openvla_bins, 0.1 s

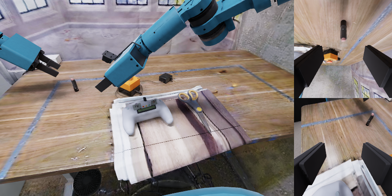R -125 -49 416, -74 45 51, 16 -62 77, 52. L -373 -116 567, 62 43 65, -35 -59 73, 59. Base. Head -10 39. Camera 386, 0 -78 -63

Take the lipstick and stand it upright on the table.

done
